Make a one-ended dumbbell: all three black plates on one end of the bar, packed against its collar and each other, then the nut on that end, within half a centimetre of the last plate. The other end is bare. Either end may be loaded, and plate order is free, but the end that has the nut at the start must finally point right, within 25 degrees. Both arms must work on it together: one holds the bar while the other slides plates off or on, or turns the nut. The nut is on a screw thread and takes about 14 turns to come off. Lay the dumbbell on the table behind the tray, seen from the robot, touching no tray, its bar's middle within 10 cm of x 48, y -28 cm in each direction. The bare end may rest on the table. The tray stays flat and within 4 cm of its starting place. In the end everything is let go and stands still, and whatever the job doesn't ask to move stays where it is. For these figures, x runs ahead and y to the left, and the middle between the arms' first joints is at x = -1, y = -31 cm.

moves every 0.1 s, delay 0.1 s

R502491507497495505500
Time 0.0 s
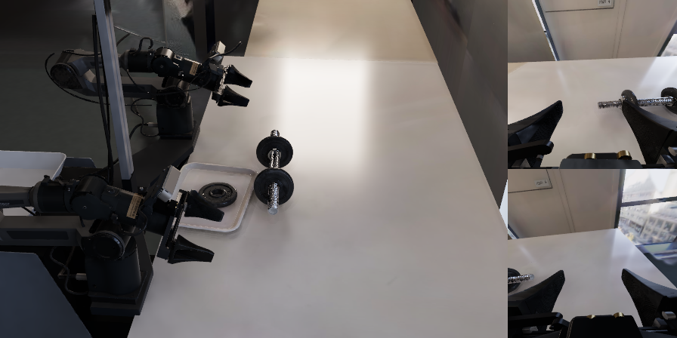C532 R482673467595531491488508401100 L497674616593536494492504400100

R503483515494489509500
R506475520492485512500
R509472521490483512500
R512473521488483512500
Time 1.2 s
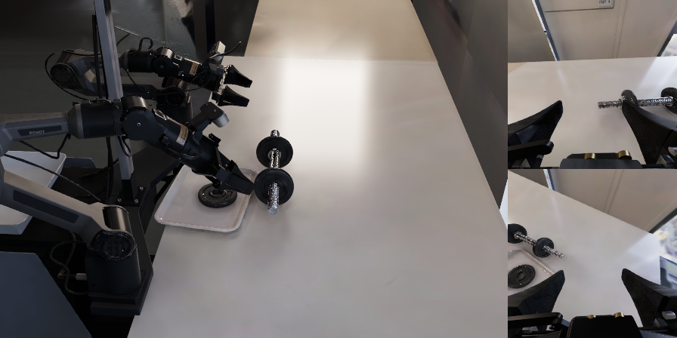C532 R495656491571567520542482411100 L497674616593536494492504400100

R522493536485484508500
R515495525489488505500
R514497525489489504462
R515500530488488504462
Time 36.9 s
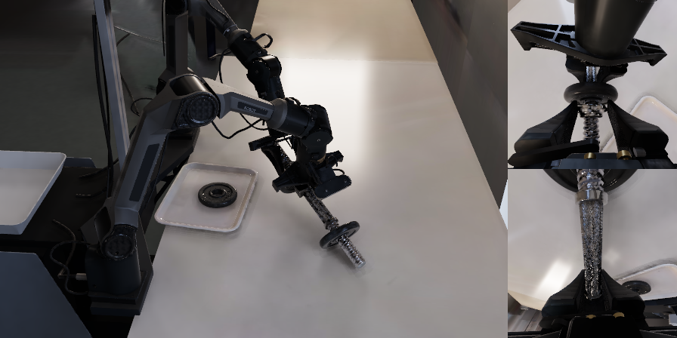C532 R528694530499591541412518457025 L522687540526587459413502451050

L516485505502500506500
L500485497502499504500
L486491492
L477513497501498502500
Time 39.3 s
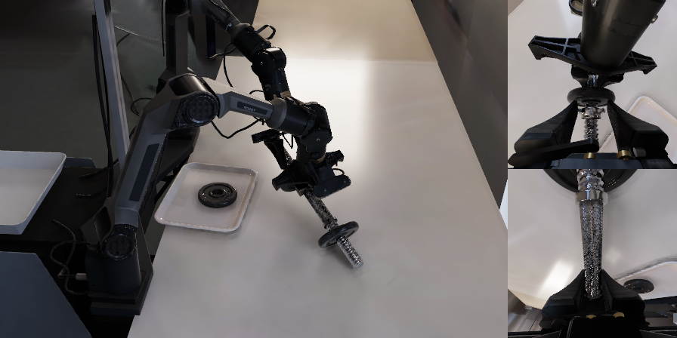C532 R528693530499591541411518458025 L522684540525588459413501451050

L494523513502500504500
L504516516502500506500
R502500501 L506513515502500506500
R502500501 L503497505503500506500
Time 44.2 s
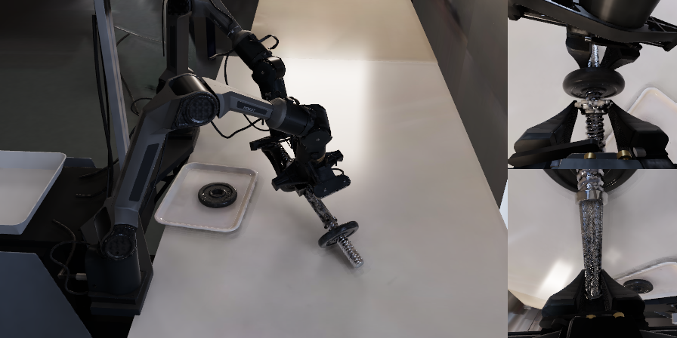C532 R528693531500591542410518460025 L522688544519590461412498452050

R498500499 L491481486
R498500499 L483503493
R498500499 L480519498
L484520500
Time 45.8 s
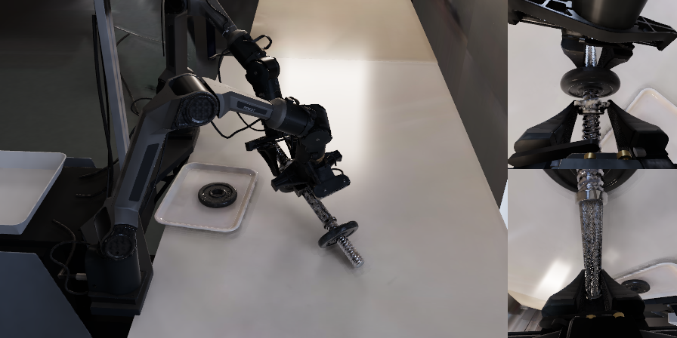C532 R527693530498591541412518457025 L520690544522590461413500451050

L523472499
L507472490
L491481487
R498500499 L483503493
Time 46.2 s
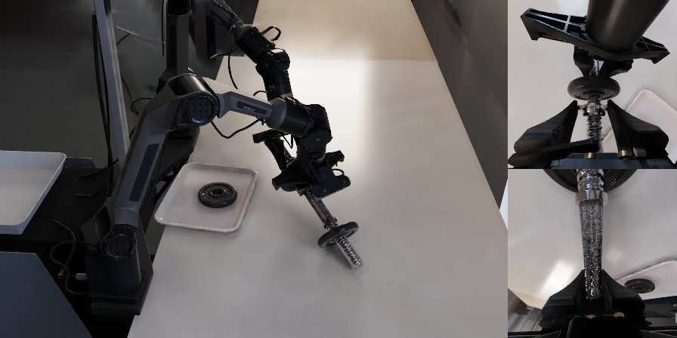C532 R528693531500591541410518460025 L522685543520590462413498451050

L480519498
L485520500
L499513505
R502500501 L511504507
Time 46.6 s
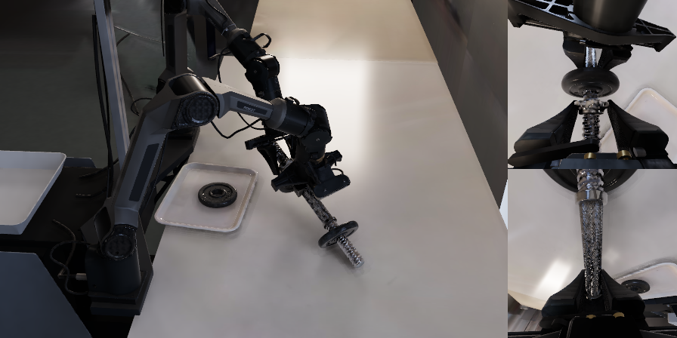C532 R527693530498591541412518456025 L519689544522590462413501450050

R502500501 L513502507
L511484498
L508466487
L507469487
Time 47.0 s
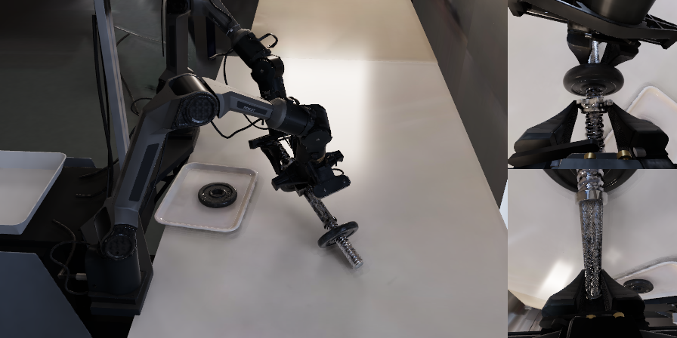C532 R528693530499591541411518459025 L521688545520590461413499451050

L504481493
L502490497
L501492498
L501492497
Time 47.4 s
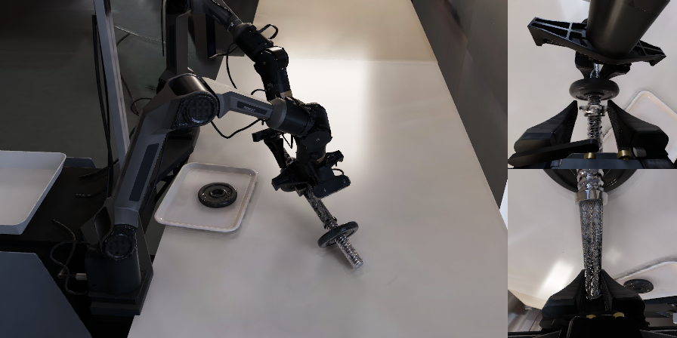C532 R528693530499591541411518459025 L522684543520590462413498450050

L502492497
L502493497
L501496498
L500498499
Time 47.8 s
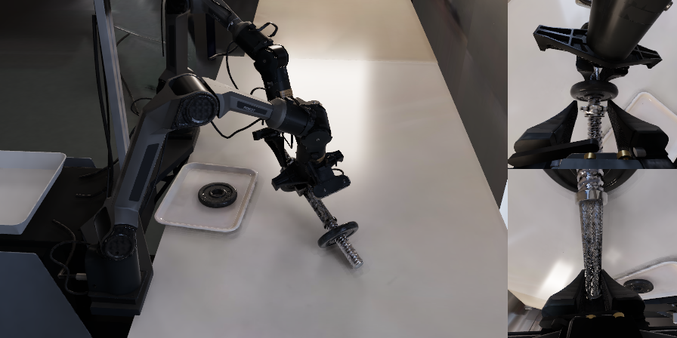C532 R528693530499591541411518459025 L523682543521590461413499450050

hold
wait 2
L496502498
L491503495
L486516498
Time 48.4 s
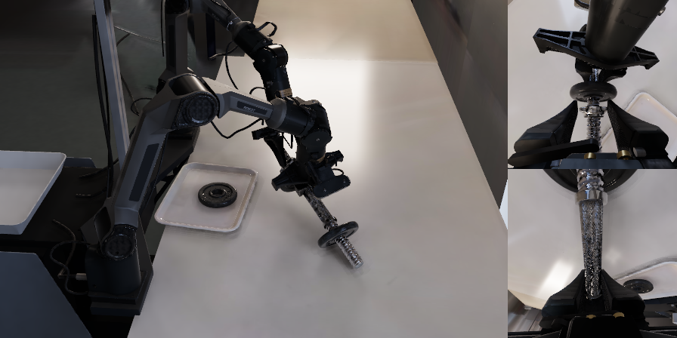C532 R528693530499591541411518459025 L522682542521590461413499451050

L482530503
L487529505
L499523511
R502499500 L511515515501500503500
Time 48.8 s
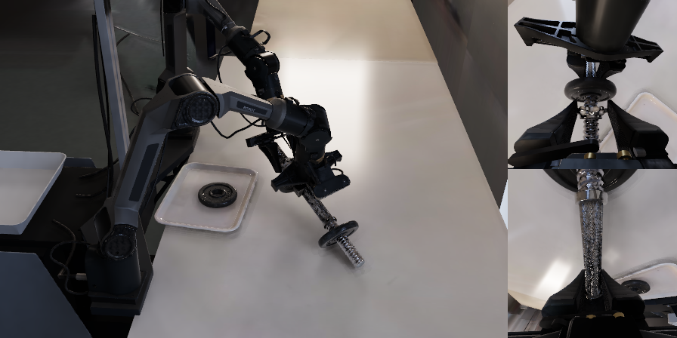C532 R527694530498591541412518456025 L520687542524588460413501451050

R503499500 L517498509501500504500
R502499500 L521482504501499503500
L505482495
L489490491
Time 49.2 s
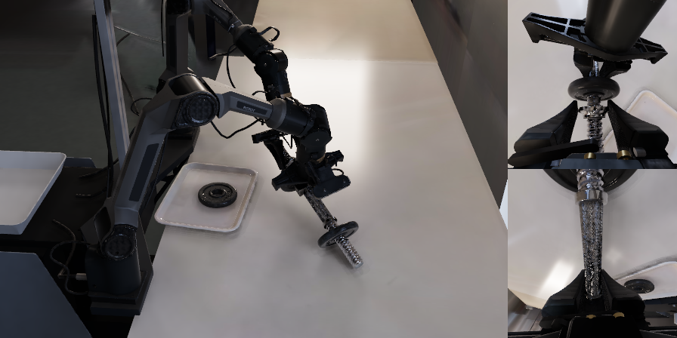C532 R528693531500591542410518460025 L524683543521589460413499451050

L480513497
L477529502
L485528505
L498523511
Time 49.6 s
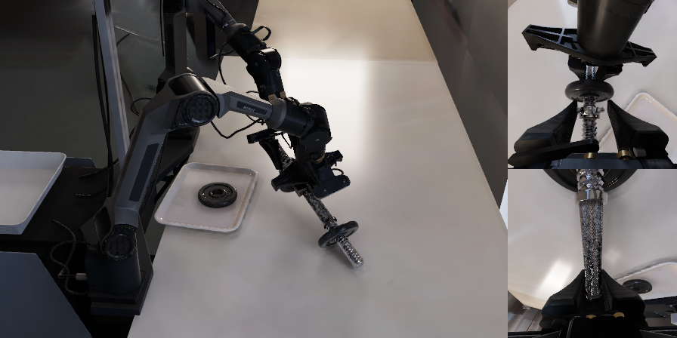C532 R527694530498591541412518456025 L520686542525588460413501450050

R503499500 L511515515501500504500
R503499501 L517497509501500503500
R502499500 L521481503
L506481495
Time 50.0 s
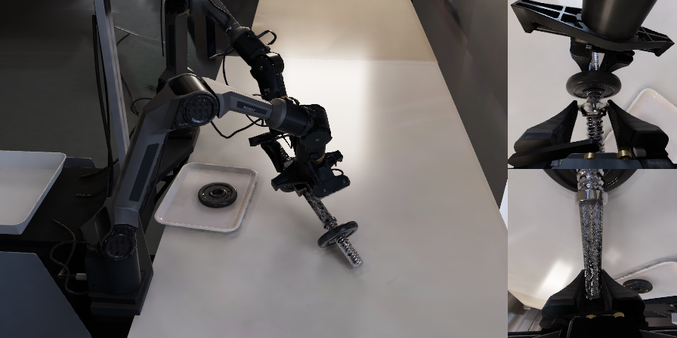C532 R528693531500591541410518460025 L522685544521589460413498451050

L490490491
L480513497
L477529502
L484530506
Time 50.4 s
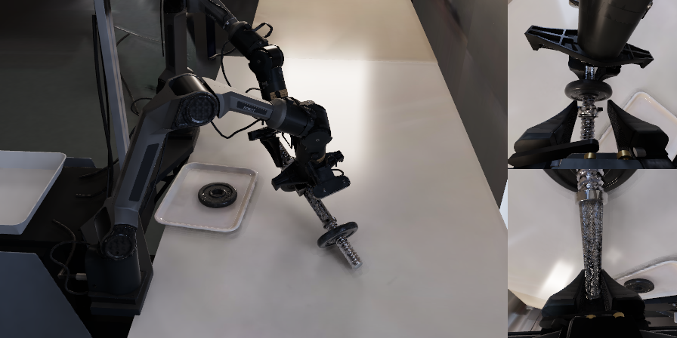C532 R527693530499591541411518458025 L520683542524588460413501450050

L498525512
R502499501 L510517515501500504500
R503499501 L518497509500500504500
R502500501 L521479503500500503500
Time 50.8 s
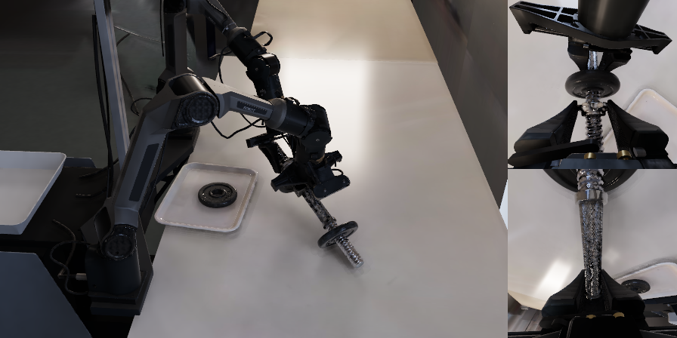C532 R527693530499591541411518458025 L521688545522589460413499451050

L506479494
L490488490
L480513497
L477530503
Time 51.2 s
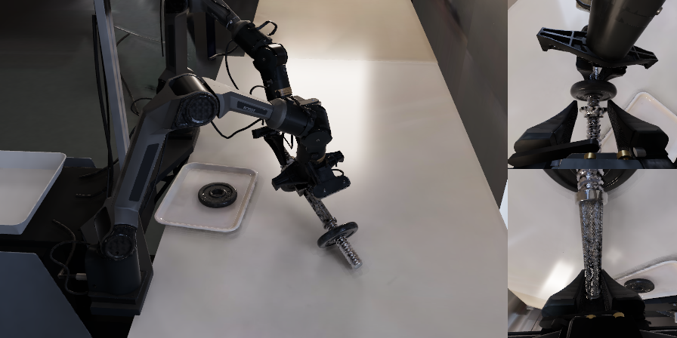C532 R528693530500591542410518460025 L520682542521589460413499451050

L485532506
L498526512
R502499501 L510517515502500503500
R502499501 L517496508501500503500
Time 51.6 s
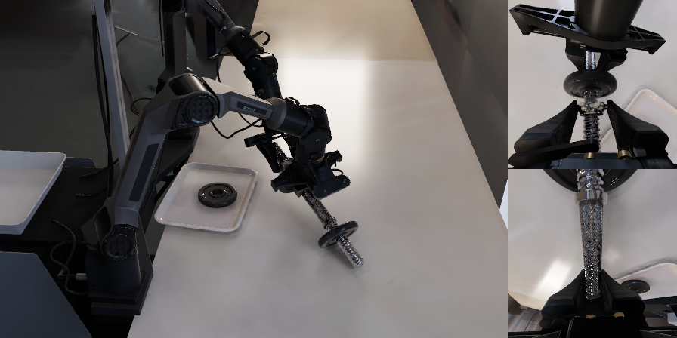C532 R527694530498591541412518456025 L520688545523588459413500451050

R502499501 L521478502501499503500
L506478494
L490488490
L481513497
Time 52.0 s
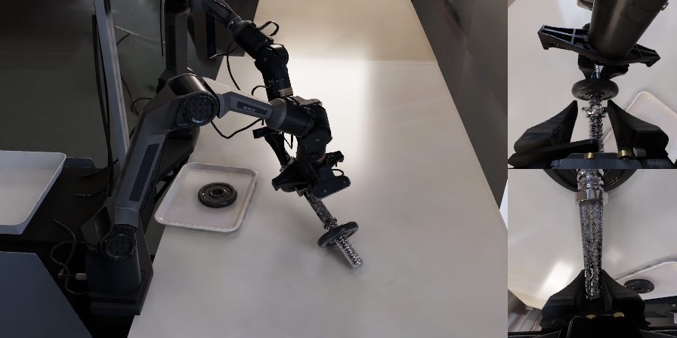C532 R528693530500591541410518460025 L523682543522589460413499451050

L478530503
L484534507
L497528513
L509518515501500503500
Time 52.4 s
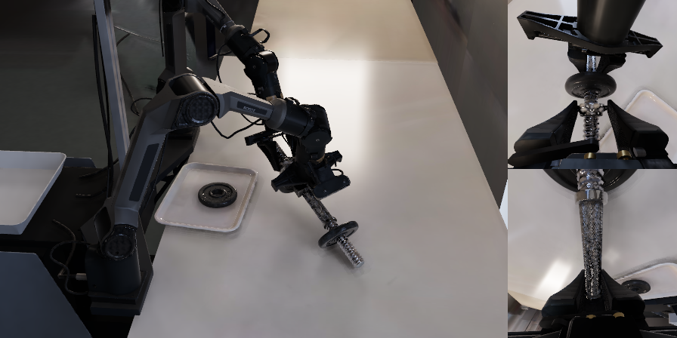C532 R527694530498591541412518456025 L519687544524588460413501451050

R502499501 L517495508501500503500
R502499501 L521476502
L506477494
L490488491
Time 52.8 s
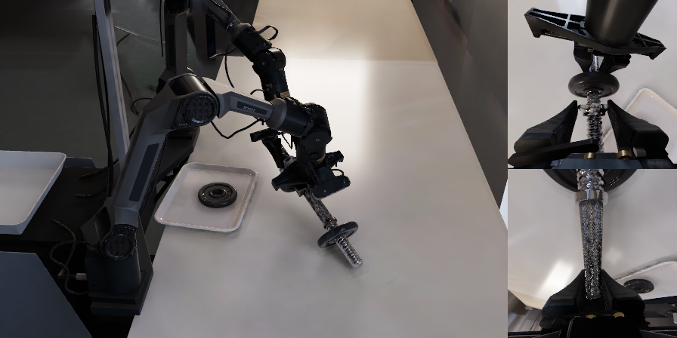C532 R528693531500591541410518460025 L523682544521589459413499451050

L481513497
L478530503
L484536508
L497529513
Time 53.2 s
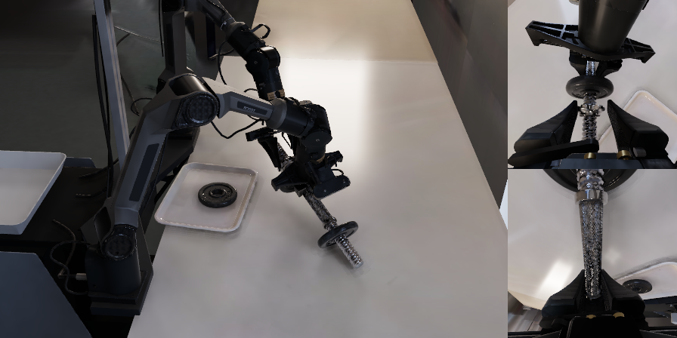C532 R527694530498591541412518456025 L519686544524588460413501450050

L508519515501500503500
R502499501 L510512511501500503500
L508490500
L508468489
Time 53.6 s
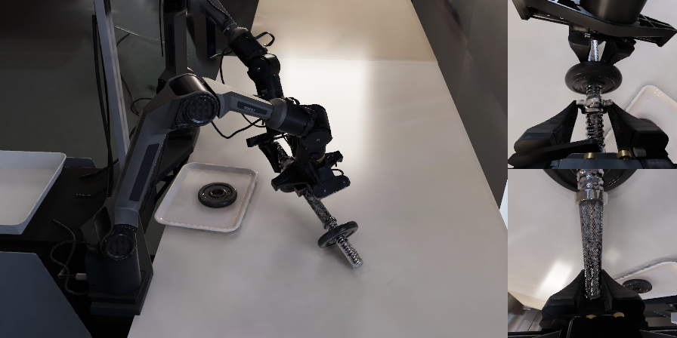C532 R527694530499591541411518459025 L520688546521589460413499451050

L506472490
L503486497
hold
L498502501
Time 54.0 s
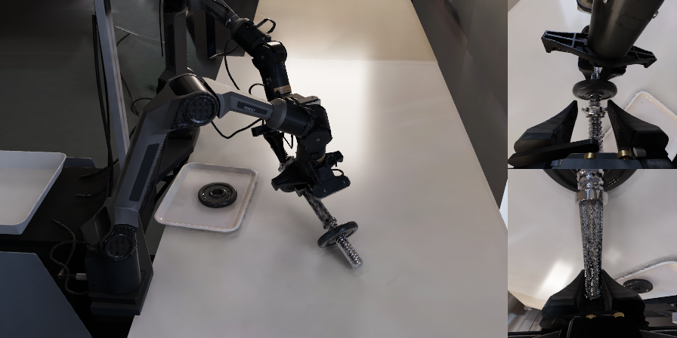C532 R527694530499591541411518459025 L522681544522589460413499450050

L499502500
hold
hold
hold
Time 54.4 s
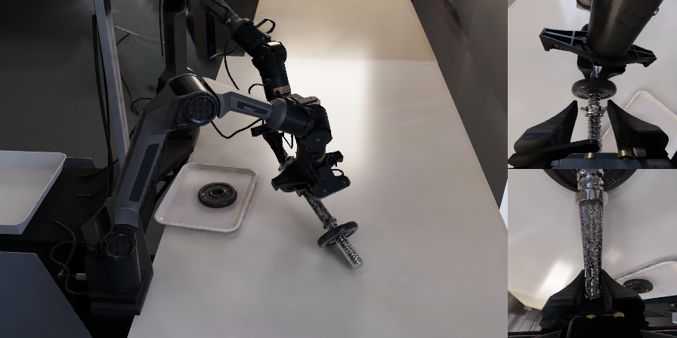C532 R527694530499591541411518459025 L522681544521589461413499450050

L496504498
L491507495
L486519499
L484532504
L486533507
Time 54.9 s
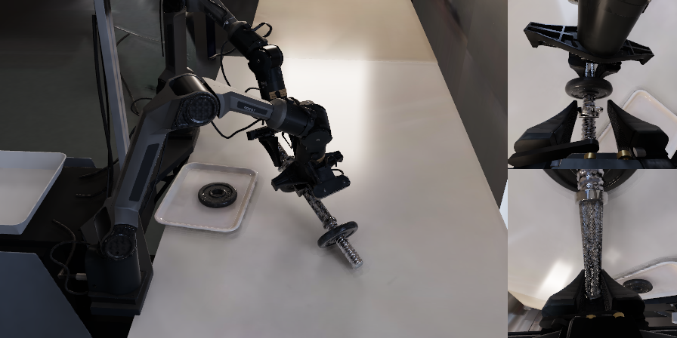C532 R527694530498591541411518457025 L520685543523589461413500450050

L497525511
L510514513
R502500500 L518491507
L522472500
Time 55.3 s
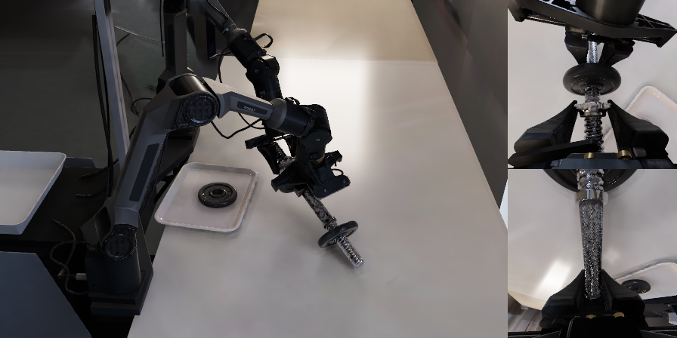C532 R527694531499591541411518458025 L520689546521590461412499452050

L506473492
L490484489
R498501499 L481510497
R498501499 L479527502
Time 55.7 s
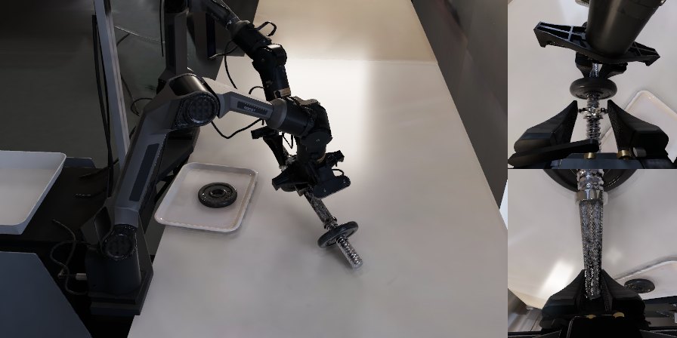C532 R528693531500591542410518459025 L520683543521589461413499451050

R498501499 L483533507
L496527512
L509516514
L518491507
